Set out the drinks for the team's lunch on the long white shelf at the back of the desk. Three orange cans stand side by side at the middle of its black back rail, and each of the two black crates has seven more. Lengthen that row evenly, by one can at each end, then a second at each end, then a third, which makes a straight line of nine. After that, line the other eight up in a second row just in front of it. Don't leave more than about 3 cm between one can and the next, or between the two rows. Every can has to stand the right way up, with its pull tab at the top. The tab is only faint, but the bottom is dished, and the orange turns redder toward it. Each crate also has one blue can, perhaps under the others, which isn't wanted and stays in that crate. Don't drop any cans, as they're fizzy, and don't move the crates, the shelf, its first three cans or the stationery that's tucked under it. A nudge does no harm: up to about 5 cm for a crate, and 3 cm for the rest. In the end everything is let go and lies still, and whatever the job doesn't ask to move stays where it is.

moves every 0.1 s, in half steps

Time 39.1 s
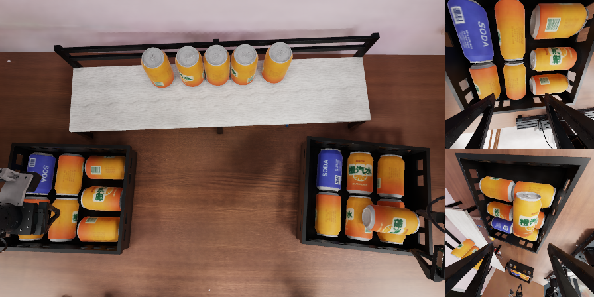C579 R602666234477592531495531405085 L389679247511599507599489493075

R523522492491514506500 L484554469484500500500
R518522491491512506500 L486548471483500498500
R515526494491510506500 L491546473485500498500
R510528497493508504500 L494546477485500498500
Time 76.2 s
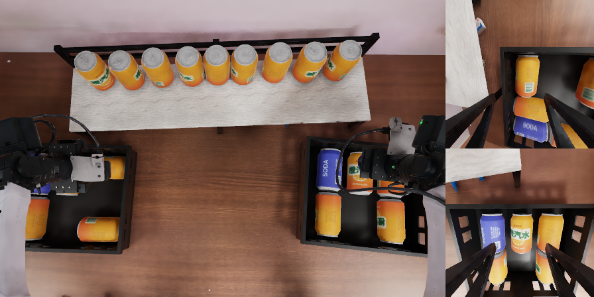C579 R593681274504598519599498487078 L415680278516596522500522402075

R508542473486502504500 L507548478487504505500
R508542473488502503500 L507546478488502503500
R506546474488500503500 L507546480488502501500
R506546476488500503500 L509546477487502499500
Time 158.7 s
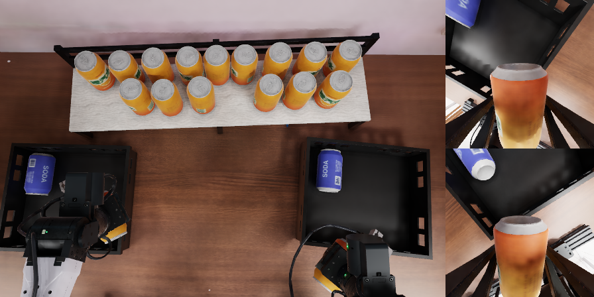C579 R564680216512599512576499435066 L427679245482598510587512547065

R456536449496538493490 L575512485499466496490
R475530461498536492490 L551512489499470496490
R474536472500538494490 L548522494501466496490
R467544477502538493490 L555534496500466494490
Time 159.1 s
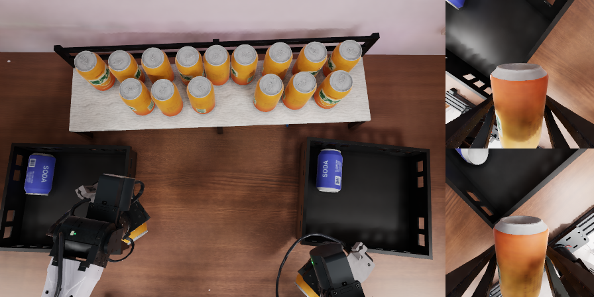C579 R554683211511599510567500426066 L438679245484598512581506558065

R457554476500538494490 L571544496499464490490
R473546484502534493490 L554544492496470493490
R475556484498536494490 L545560482492468492490
R470566481498536494490 L543572481491466490490
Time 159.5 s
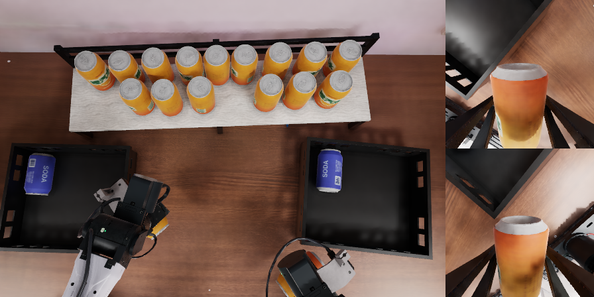C579 R547687209510599511559503419066 L448683246487598515575500566065

R463574478494534493490 L545584476489464490490
R475574475492534492490 L532588471487466491490
R486568477494530491490 L517582471486470495490
R494560477494526491490 L505574470485476498490
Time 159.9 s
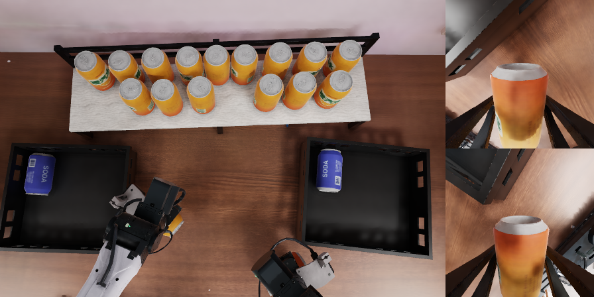C579 R538697208510599509548503412066 L455693245491599514564495577065

R501550479494520491490 L501562473487482499490
R508546483494514491490 L497554474488486501490
R514544484496510491490 L495548474488490501490
R518542483495506489490 L494546477486492502490
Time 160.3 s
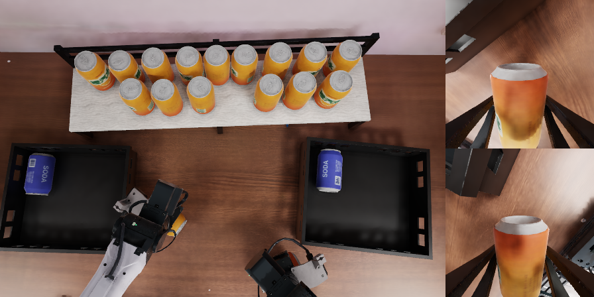C579 R535702207509599507540503408066 L455700244492599513558494581065

R520538480495504489490 L494544477486494504490
R518536483495502489490 L492542477486496504490
R519534485495502489490 L492538477486496504490
R521534484495502489490 L491536480488498503490
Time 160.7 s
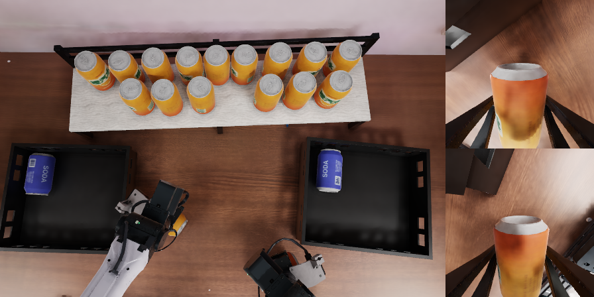C579 R535704207510599507538503407066 L455703244492599512556495582065

R523534486495500489490 L489536482488498503490
R523530486495500489490 L489532480488498503490
R523526486495500487490 L488530478486498504490
R523524486497500488490 L488526478488498503490
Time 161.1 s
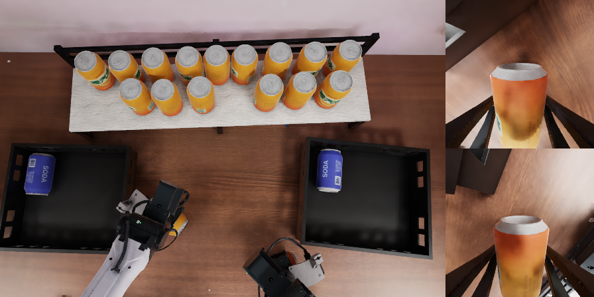C579 R535706207510599506537502407066 L455704244492599512556494582065

R523522486497500488490 L491524480488498503490
R523520486497500488490 L491522480488498503490
R523520486497498488490 L491522480488498503490
R520516489497498490490 L491518482488498503490
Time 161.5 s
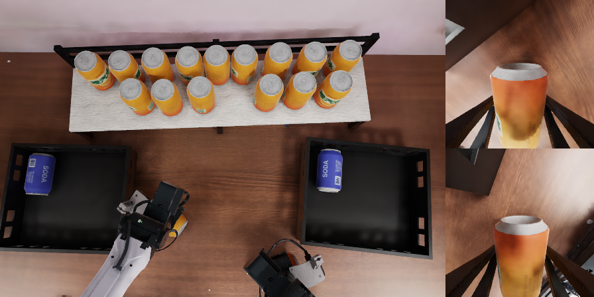C579 R536707206512599505537500407066 L455706243491599511556496583065

R515510494500498492490 L495512487492500502490
R513510495498500494490 L497506495
R513508495 L497506495
R511508493 L498506494
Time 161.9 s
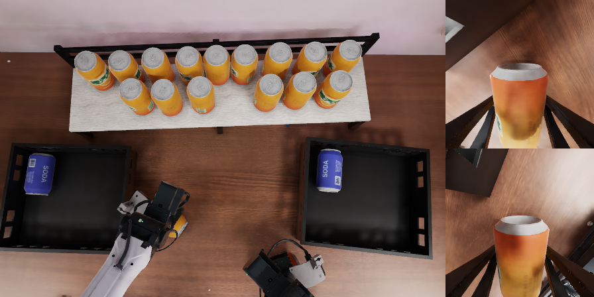C579 R537707206513599506538501407066 L455707242491599510556497583065

R511508493 L498506494
R508508492 L498506494
R508508492 L498506494
R508508492 L498506494
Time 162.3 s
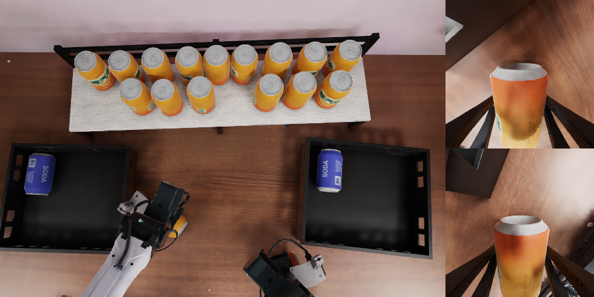C579 R537708207513599507538501407066 L455707242491599510556497583065

R506506492495500497521 L498506494496500501522
R506506490495500497521 L498506494496500501522
R506506492495500497517 L499504496498500501518
R496498501 L501494504
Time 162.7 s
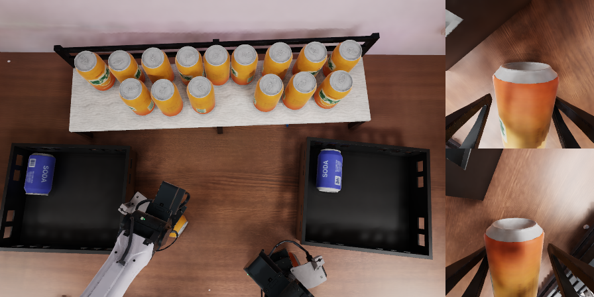C579 R538709205516599505538498407085 L455708241490599506556501583086

R495496503 L500492506
R495496503 L499492504
R495496503 L499492504
R495496503 L499492504
R487472505503498505507 L506468507506500498507
R479450506506498507507 L511446510508500498507
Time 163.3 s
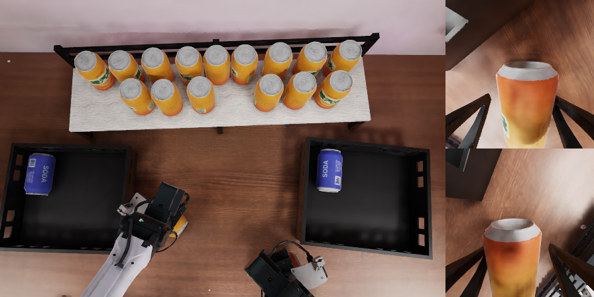C579 R539708204517599503538497408090 L454707240490599506556501583090

R473420507506498509500 L519418510508500498500
R465400509509500510500 L527398518512500497500
R469412508506490509500 L528406520512512497500
R473428507504480509500 L526424520510524497500
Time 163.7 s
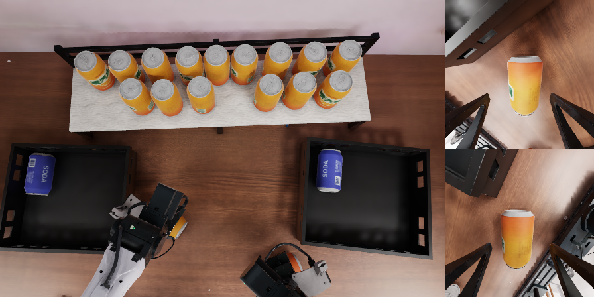C579 R536695205516599504541498409092 L455694239490599506557501582092

R483456505499452504500 L519452518504552501500
R485474504494428502500 L517472516499576504500
R488484503489392497500 L516480514496612507500
R488484503484366496500 L516482514492638510500
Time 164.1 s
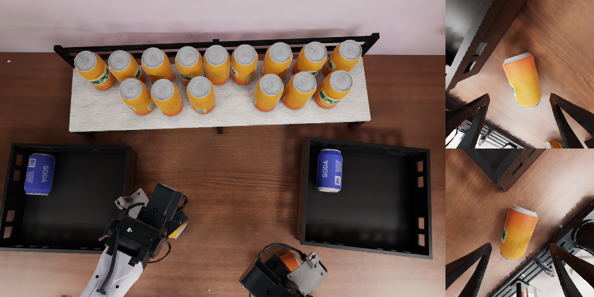C579 R536692205515599505569493428092 L455691239490599506582505557092

R488484503482346494500 L516482514490656511500
R488484503482338492500 L514482515489664513500
R489484505482336492500 L514482515489668513500
R489484505482334492500 L514482515489668513500
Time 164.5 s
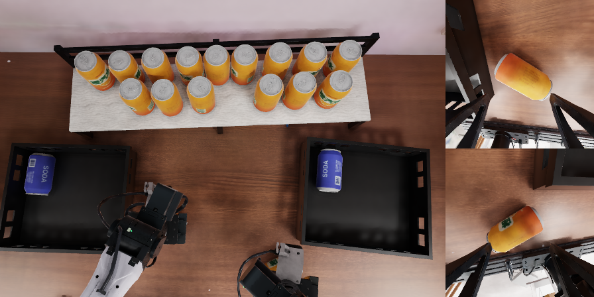C579 R536692206516599505598485486092 L455691240490599506599511494092

R491484504482334492500 L515482517489670513500
R491484504482334492500 L513482517489670513500
R491484504482332492500 L513480517489670513500
R491484504482332492500 L513480517489670513500
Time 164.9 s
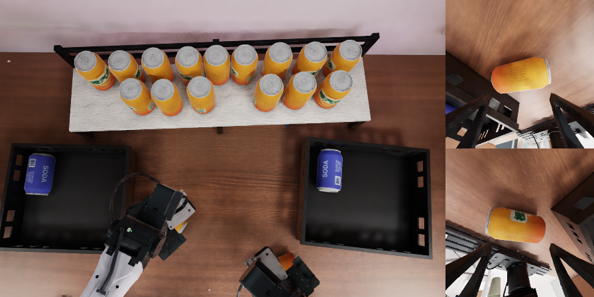C579 R535693206516599506570484570092 L456691240489599505556511418092

R491484506482332492500 L511482518489670513500
R491484506482332492500 L511482518489672513500
R491484506484348494500 L511484518490654511500
R491484506486364495500 L511484518492638510500
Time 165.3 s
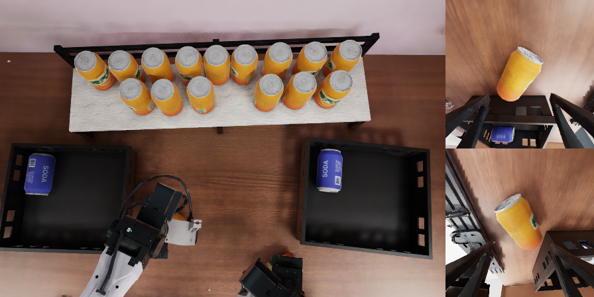C579 R534693206516599506501494600092 L457691240488599506482504402092

R493502506489398497500 L511502518494604508500
R495520505491424498500 L510520516497578505500
R502544499491454496500 L504548509493548506500
R513566488487472489500 L496576491486530510500
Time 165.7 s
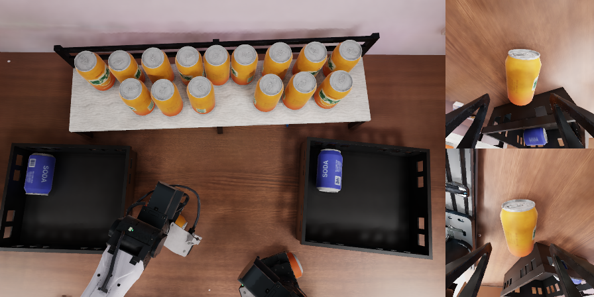C579 R532697207514599508465498594092 L458694242490599509448502414092

R515568486489486490500 L493580487486516510500
R512560491494494493500 L494568493491510506500
R509546496 L496550501497506505500
R509538496 L496542501497504505500
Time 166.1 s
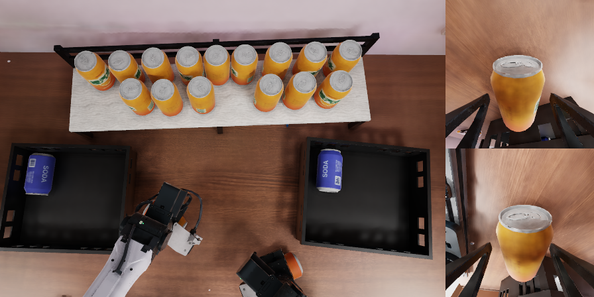C579 R532706206516599506462501592092 L458704241488599507445500417092

R508524498498500499500 L496532501
R508516498 L497522503497502503500
R508510498 L497516503
R507508496 L496514501
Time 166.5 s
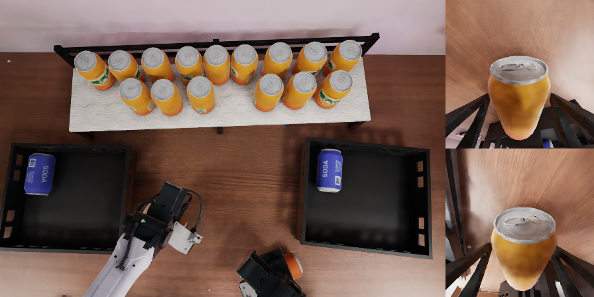C579 R532708207516599506462501592092 L458706242488599508445500416092

R507506496 L498514499
R507506496 L498514499
R506506498 L498512499
R504504499 L498510499
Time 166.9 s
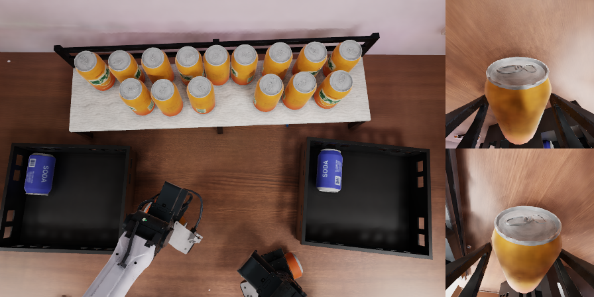C579 R533708206517598505462502592092 L457707242487599506445498417092

R502502499500500500460 L498506501499502502460
R500500500500500500460 L498502501500500500460
R499500498500500500460 L498500501500500500460
R501500498500500500460 L498500499500500500460
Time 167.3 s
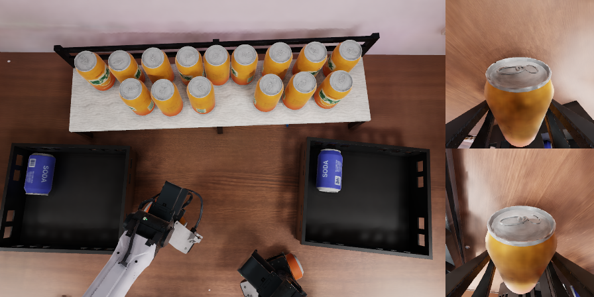C579 R533709207517598506462501592066 L457707242487599506444498417066

R501500498500500500460 L499500498500500500460
R501500498500500500460 L499500498500500500460
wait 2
R498486501 L500486500
R495472503502500501490 L501472504
R495454503 L502454508504500499490
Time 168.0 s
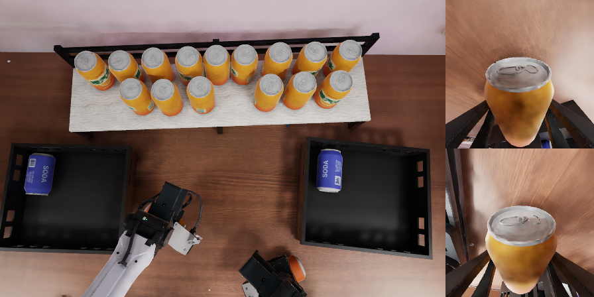C579 R535708205520598503462505592066 L456707240486599503444494417066

R485438514506500507490 L506436515507500496490
R477440523509500510490 L514434529515500494490
R472450526511500512490 L518436537517500494490
R475464523509500510490 L518448537517500494490
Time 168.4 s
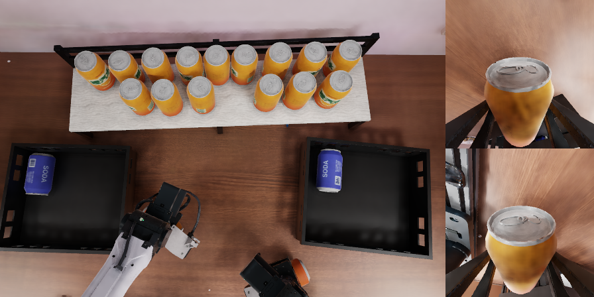C579 R536703204520598502462506592066 L455704238484599500444491417066

R478472520508500508490 L516458531515500494490
R475472523509500510490 L516460531515500494490
R477472523509500510490 L516460531515500494490
R477472523509500510490 L516460531515500494490
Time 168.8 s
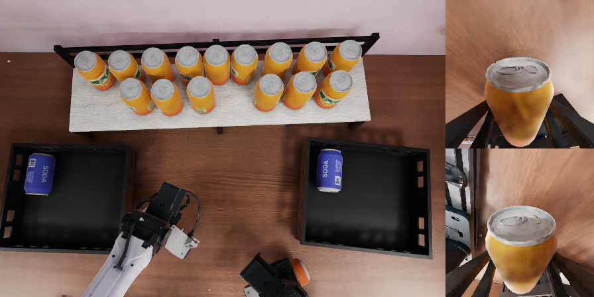C579 R535702205519598503462504592066 L455703238484599500444491417066

R480478518508500508490 L516460531515500494490
R488488509505500505490 L515466527515500494490
R495494503 L510480516509500496490
L505492505
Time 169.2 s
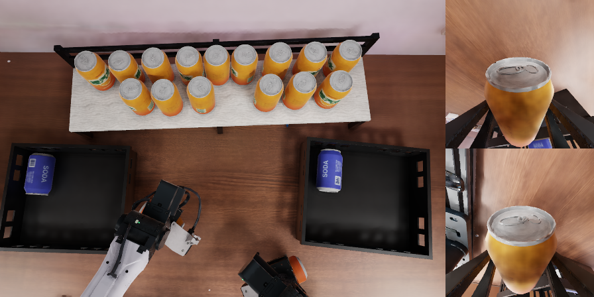C579 R533700207517598506462501592066 L457699242487599506444498417066

hold
hold
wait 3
R490496511503504505490 L499494513503494495490
R479492522509508512490 L500488523506490490490
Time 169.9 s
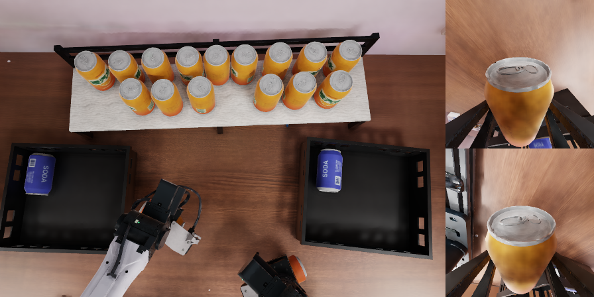C579 R533699207516599507462500592066 L457698243488599508445499417066

R464484538516518521490 L504476540512482482490
R457478550518524528490 L503470553515476478490
R453472560521532532490 L506462564519472468490
R456468563521534534490 L508456572522470463490
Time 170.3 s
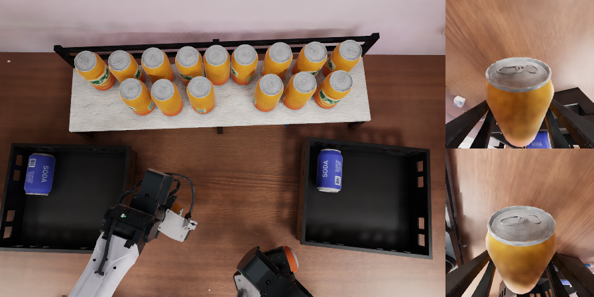C579 R526696216504599516473485595066 L456693251495599515456511411066

R459466566522534536490 L506454573519468462490
R464464569522536536490 L508454570519468460490
R469462570522536536490 L506456571519468460490
R471460572522536536490 L504460569516470459490
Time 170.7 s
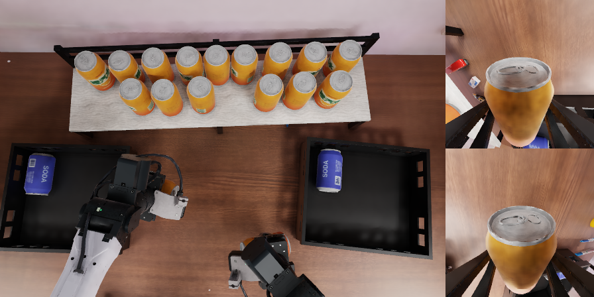C579 R521691227491595529494470595066 L455686263507596527475528407066

R473460573522534538490 L501462568516470459490
R474458577523534540490 L502462570516470457490
R476458576522534538490 L501466568514470457490
R480460573520534538490 L502468570513472455490
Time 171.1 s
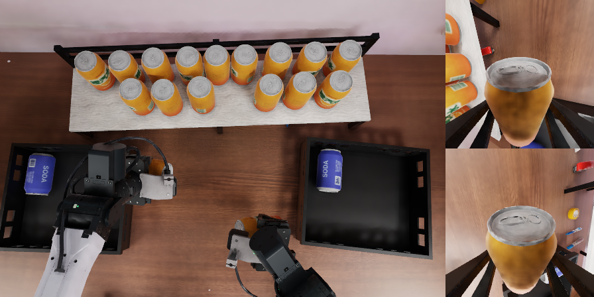C579 R518685239481588544517459590066 L452678274518590540497541409066

R480466573520534536490 L500470570513472455490
R482470575518534537490 L497470567513472455490
R486478572515534535490 L496466565515472455490
R489486571513534534490 L494462564515472453490
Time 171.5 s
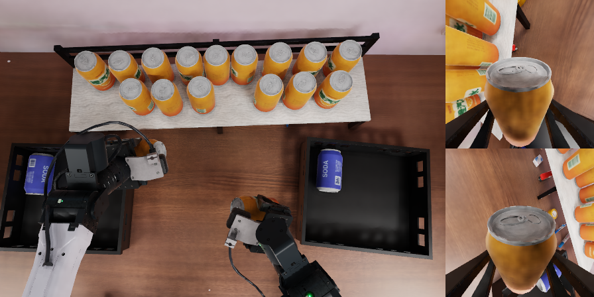C579 R515678251474576559539453579066 L449673285525581553520549415066

R492484572515534535490 L492466558515474453490
R496484573515536535490 L491472552513474453490
R498484573515538535490 L490478542513474453490
R500484570515538533490 L487486530510474452490
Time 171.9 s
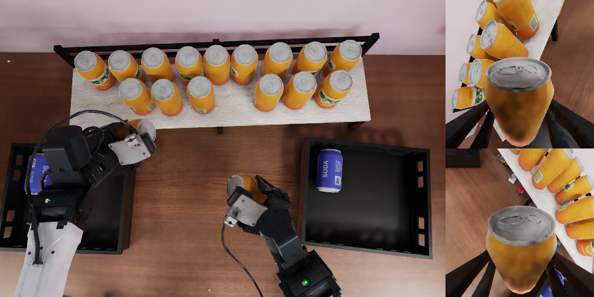C579 R513673263470563572560454566066 L445664295529567568542554428066

R501480574517538535490 L484488519510476452490
R502472578520540536490 L481486505508476452490
R502470580520540538490 L477478500513476453490
R502468580520540538490 L475466498517476454490
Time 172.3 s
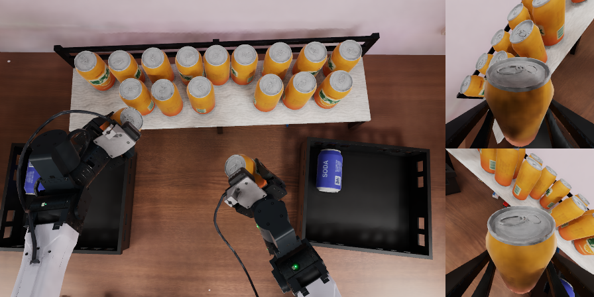C579 R511670274473550582577460550066 L439661299529555578563550441066

R500462581521538540490 L470466495517476454490
R498458581523538540490 L468472496517478454490
R498458579523538542490 L465486501513476455490
R495460578523538540490 L462498504511474456490
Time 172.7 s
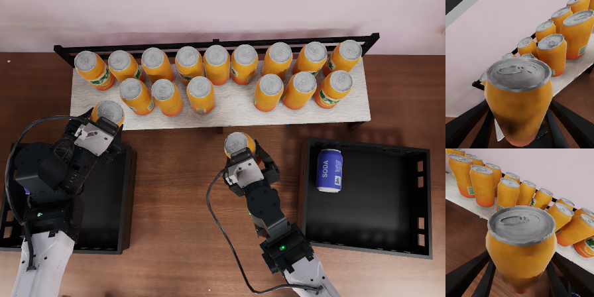C579 R510666285478538590589470534066 L433656301526541588578544456066

R494462574521536540490 L459508511511472456490
R494462572523536542490 L453520518509470456490
R489462571523536542490 L453534525507468457490
R487466569523534540490 L454548529503468456490
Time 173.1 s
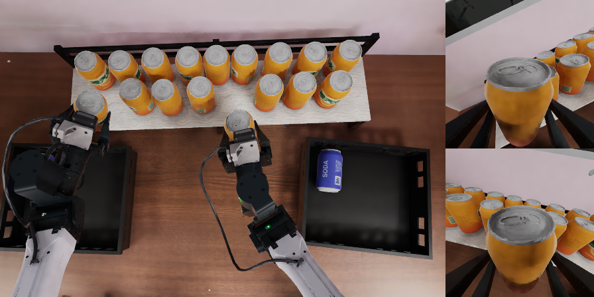C579 R509661298490523597598487514066 L426651305518523596592530475066

R497472575519532534490 L467552531503470456490
R509474582518530530490 L478546537505472457490
R512478561514522523490 L490540525502480468490
R513486565513516517490 L502536531503482470490
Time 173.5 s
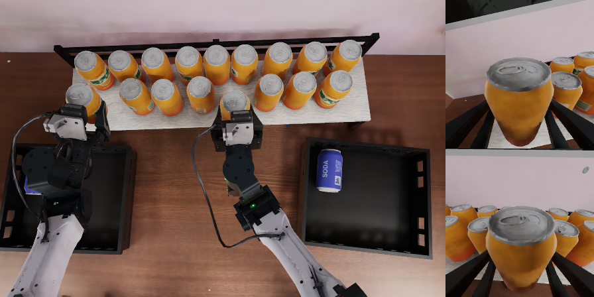C579 R506660307497517598600497504066 L421655310509516598598515489066

R518492576510512514490 L511522543509484473490
R519494567509510510490 L512516538509486479490
R515514556506506507490 L506530538506488482490
R502526547505500505490 L499528535507488486490
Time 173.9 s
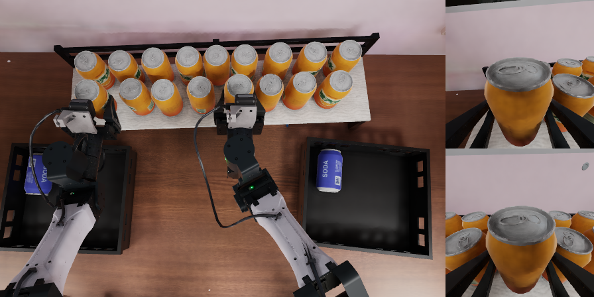C579 R509661318501515599600500499066 L423661316503514599600504496066

R496526540 L498524532508490490490
R497528528503498503490 L499528521505494495490
R499520521 L502524516503496497490
R500512516507500504490 L504520514
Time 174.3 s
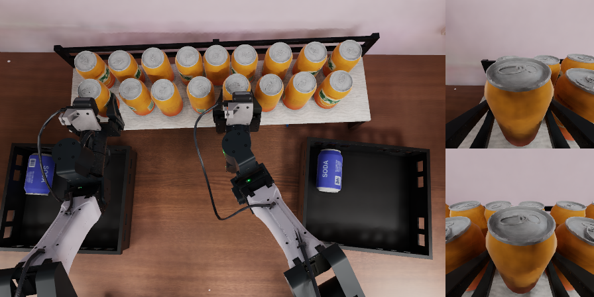C579 R508669320501518598600500499066 L422666318500514599600500500066

R502508516507500502490 L505518513
R502508514 L505516511504502499490
R504502514505500503490 L506510509
R503502512505500503490 L506508509
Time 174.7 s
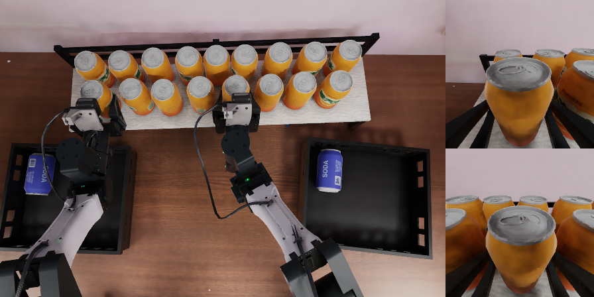C579 R507671321500519598600499500066 L422669318499515599600500501066

R503502510505500503490 L506508507504502501490
R503508510 L505514505
R503512510504500501490 L503516505501502502490
R502508508 L505514505
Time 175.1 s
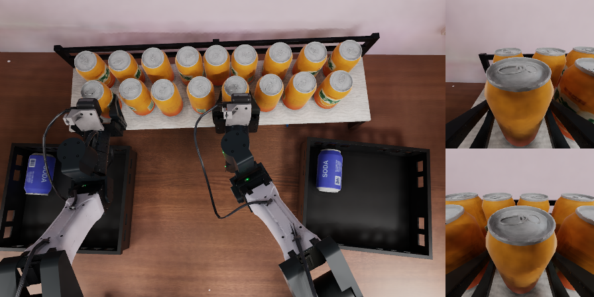C579 R507673321500519598600499500066 L422670319499515599600500501066

R502504508 L505510503
R502502508 L505508503
R502502508 L505510503
R502502508 L505508503
R502502508 L505508503
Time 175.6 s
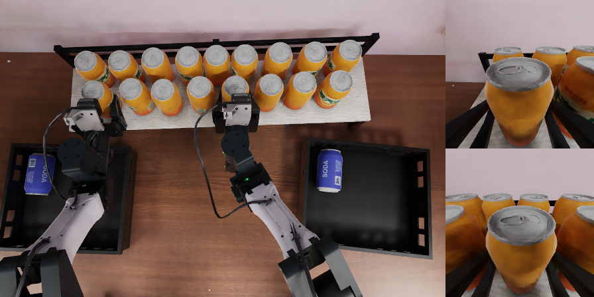C579 R507673321500518598600500500066 L422671319499515599600500501066

R504502507 L505506503
R503502505 L505504503
R503502503 L504504501
R503502503 L504504501
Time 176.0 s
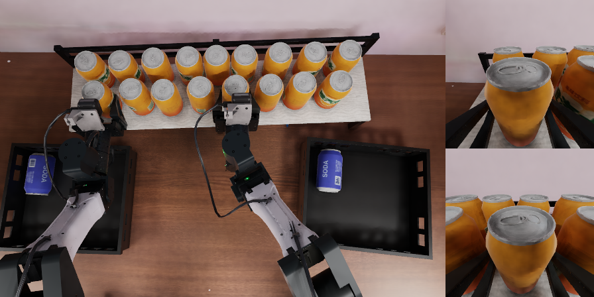C579 R507673322500517599600500500066 L422671319499514599600500501066

L502504501
L502504501
hold
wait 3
R502502499500502500514 L500502500500500500514
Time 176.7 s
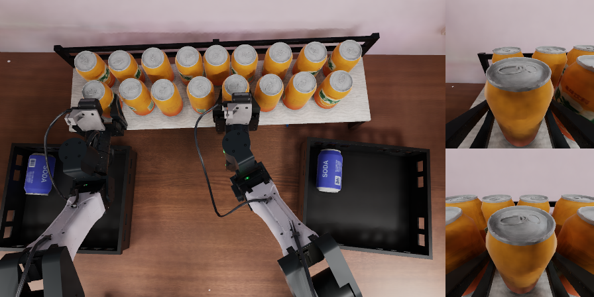C579 R507673322500516599600500500066 L422671319499514599600500501066

R502504499500502500509 L500502500500500500509
R500504500500500500507 L500502500499500498507
R501518496495500497500 L499514496
R500522494493500498500 L498516494
